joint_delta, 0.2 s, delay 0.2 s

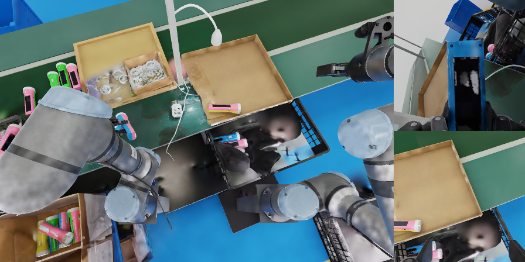R joints -73 -52 -111 -78 81 16, 368 -375 442, 49 -1 -87, -2 -100 -1, 88. L joints -19 -94 -129 -114 56 -132, 317 351 156, 28 -91 -32, -54 13 -83, 42. Camera -7 39 954, 35 1 -94, -1 -100 -1

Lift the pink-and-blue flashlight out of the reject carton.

L321387517373355496459
